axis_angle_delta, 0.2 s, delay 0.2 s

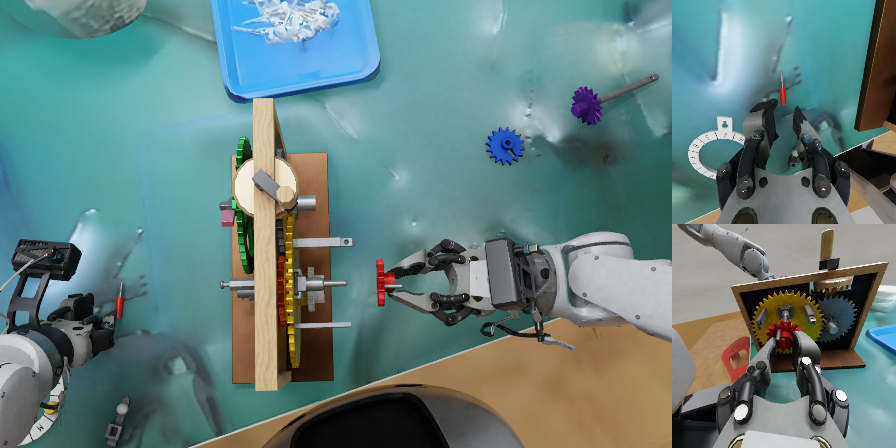R 284 -80 170, 27 96 11, 96 -26 -10, 21. L 360 279 59, 30 -26 -92, -38 -92 14, 19. Camera 233 5 946, 17 -5 -98, -30 -96 0

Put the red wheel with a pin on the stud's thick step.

right position: 0.4 1.8 0.2; rotation: 0.96 -0.30 0.00 2.0; gripper: 0.0
left position: 0.0 0.0 0.0; rotation: -0.24 -0.20 -0.95 0.1; gripper: 1.9
